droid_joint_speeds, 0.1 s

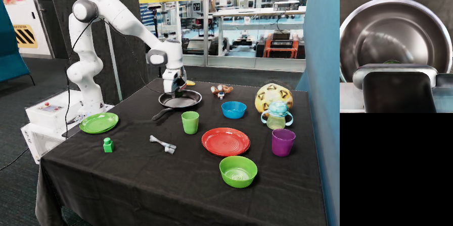R joints 10 6 2 -132 0 140 59, 513 111 68, 1 1 -100, -3 -100 -1, 60. Camera 1008 -912 554, -42 78 -47, 90 44 -7

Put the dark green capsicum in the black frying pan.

[0.03, 0.12, -0.01, 0.00, -0.02, 0.14, 0.03, 0.76]
